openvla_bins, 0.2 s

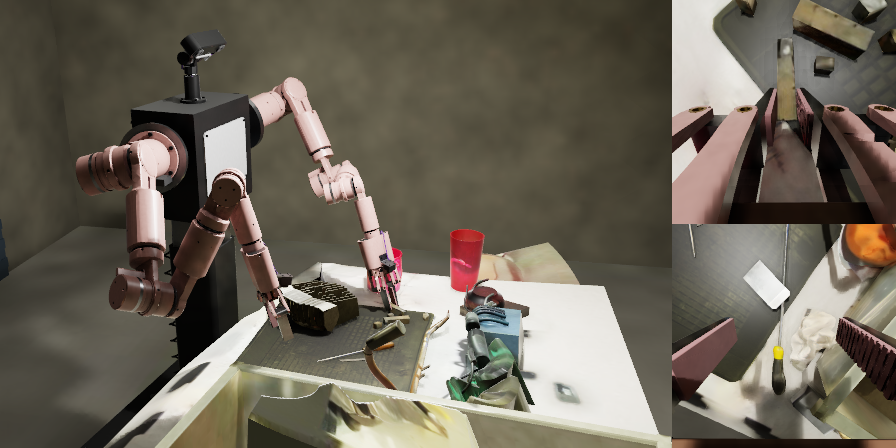R -108 223 1463, 29 92 26, 34 16 -93, 81. L 148 214 1930, 27 96 11, -79 28 -54, 17. Camera 885, 0 -94 -34

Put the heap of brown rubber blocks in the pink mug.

128 128 128 128 128 128 255 127 112 123 128 128 129 0
